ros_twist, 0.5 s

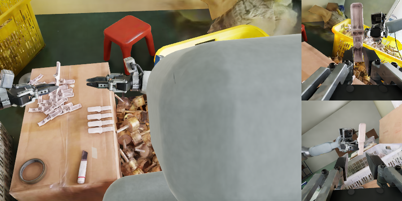R 478 199 263, -3 98 20, 89 11 -45, 35. L 480 309 260, 39 -89 -21, -83 -45 34, 16. Camera -83 93 845, 62 -9 -78, -15 -99 0

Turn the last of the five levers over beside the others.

right_twist: {linear: {x: 0.003, y: 0.014, z: 0.091}, angular: {x: 0.59, y: 0.31, z: -0.10}}
right_gripper: {position: 0.036}
left_twist: {linear: {x: -0.023, y: -0.082, z: 0.110}, angular: {x: -0.71, y: 0.08, z: 0.03}}
left_gripper: {position: 0.000}
